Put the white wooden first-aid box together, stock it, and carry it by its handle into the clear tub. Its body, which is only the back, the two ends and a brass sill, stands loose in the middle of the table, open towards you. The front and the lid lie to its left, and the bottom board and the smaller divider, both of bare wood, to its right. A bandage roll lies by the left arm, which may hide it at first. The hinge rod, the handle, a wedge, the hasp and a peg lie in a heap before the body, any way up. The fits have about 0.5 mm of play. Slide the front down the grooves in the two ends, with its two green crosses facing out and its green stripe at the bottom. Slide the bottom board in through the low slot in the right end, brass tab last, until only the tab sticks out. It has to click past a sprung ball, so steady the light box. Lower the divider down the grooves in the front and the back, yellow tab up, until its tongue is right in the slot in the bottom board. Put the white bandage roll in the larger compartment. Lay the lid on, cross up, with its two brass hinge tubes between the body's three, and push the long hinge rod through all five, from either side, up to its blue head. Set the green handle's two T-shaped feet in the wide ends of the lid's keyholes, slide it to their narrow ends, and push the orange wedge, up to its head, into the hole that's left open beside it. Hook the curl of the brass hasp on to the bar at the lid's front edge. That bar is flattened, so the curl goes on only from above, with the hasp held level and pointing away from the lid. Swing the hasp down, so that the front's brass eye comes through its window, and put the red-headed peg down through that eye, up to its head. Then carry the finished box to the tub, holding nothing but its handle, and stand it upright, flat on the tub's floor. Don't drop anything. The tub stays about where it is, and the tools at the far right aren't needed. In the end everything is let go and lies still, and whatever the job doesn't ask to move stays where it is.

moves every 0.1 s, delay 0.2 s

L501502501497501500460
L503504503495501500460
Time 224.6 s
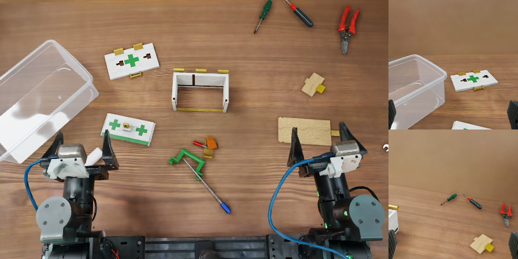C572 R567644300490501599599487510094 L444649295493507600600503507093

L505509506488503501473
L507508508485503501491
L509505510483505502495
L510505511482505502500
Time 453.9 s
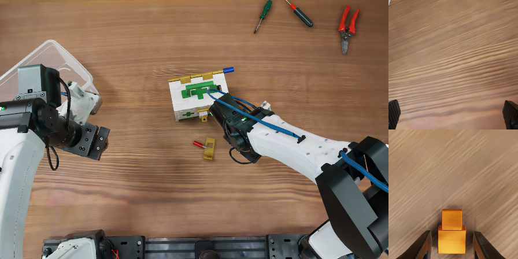C572 R542696303521596519574497433034 L442661295504598517596501471086

R489465500509499499500
R487466501514499497500
R489475500518499492500
R494481500521500488500
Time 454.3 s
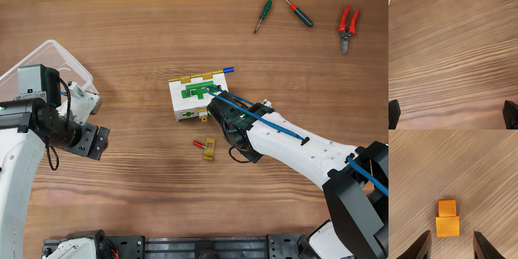C572 R540690302524595520575495433034 L442661295504598517596501471086

R497485500523500485500
R501490497523501483500
R504494496523502482508
R505497496523502481508
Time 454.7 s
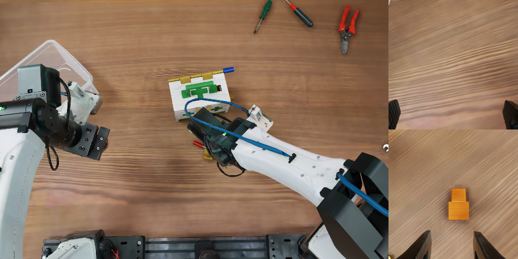C572 R537687301534586537576498435034 L442661295504598517596501471086

R505495497523502482500
R504494497522501483500
R503491499519501487500
R500489501517500492500
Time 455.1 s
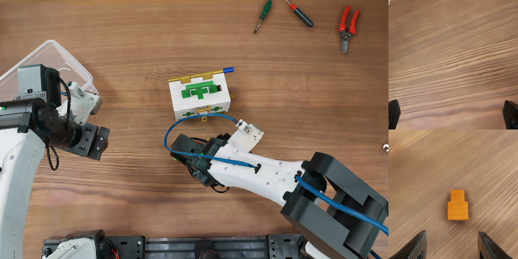C572 R537688299550570551575495434041 L442661295504598517596501471086

R498487504513500497500
R497488503509499499500
R497489502506499499500
R496490501504498499500
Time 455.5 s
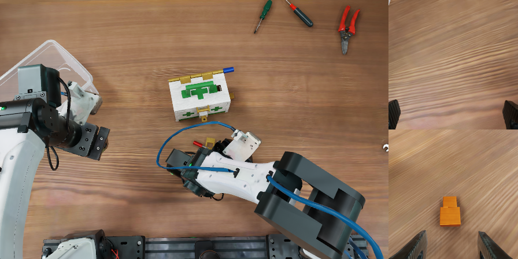C572 R538688299555561557573497432041 L442661295504598517596501471086

R496491501504498499500
R495491501503498499500
R496492501503498499500
R497495501
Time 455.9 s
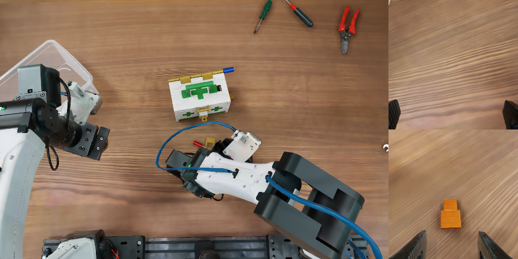C572 R538687299555559559574498433041 L442661295504598517596501471086

R499497501
R500498500
hold
hold
